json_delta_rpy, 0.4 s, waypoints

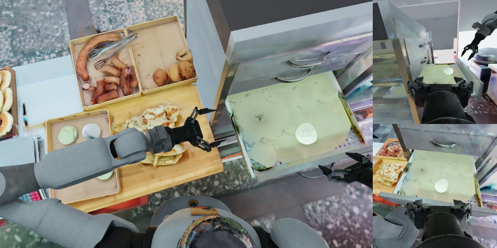R 245 -427 392, 52 22 -83, 39 -92 0, 102. L 353 -69 433, 30 -92 -24, -95 -29 -6, 101. Camera 91 46 1241, 31 0 -95, -1 -100 0

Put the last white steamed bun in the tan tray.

{"right": {"position": {"x": 80.3, "y": -0.3, "z": -43.3}, "rotation": {"roll": -1.5, "pitch": 4.1, "yaw": 6.0}}, "left": {"position": {"x": 16.2, "y": -70.1, "z": -13.7}, "rotation": {"roll": 1.7, "pitch": -8.2, "yaw": -1.9}, "grip": 1.00}}
